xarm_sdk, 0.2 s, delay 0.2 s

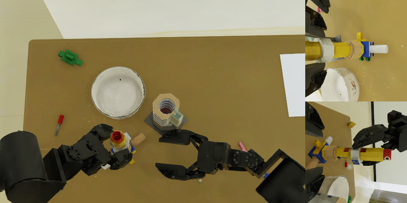R 296 -48 117, 23 94 -26, 97 -24 1, 59. L 327 55 158, 30 -45 -84, 85 53 1, 48. Camera 154 -16 1156, 27 -3 -96, -10 -100 0
right.set_servo_cartesian([296.3, -47.6, 117.4, 178.5, -74.7, 77.7])
right.set_gripper_position(605)
left.set_servo_cartesian([326.7, 54.8, 157.8, 179.2, 33.0, 121.8])
left.set_gripper_position(491)

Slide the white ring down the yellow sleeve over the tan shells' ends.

right.set_servo_cartesian([296.4, -47.6, 117.3, 178.5, -74.7, 77.7])
right.set_gripper_position(610)
left.set_servo_cartesian([324.9, 54.8, 130.6, 179.5, 32.9, 121.9])
left.set_gripper_position(33)
